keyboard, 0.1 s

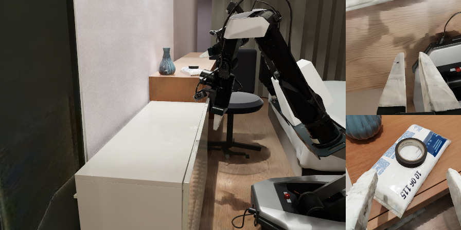R 186 161 1786, -71 40 58, 63 0 78, 80. L 162 362 1107, -17 98 6, 35 0 94, 18. Camera 699, 0 28 96, 100 1 0

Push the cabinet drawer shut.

esc
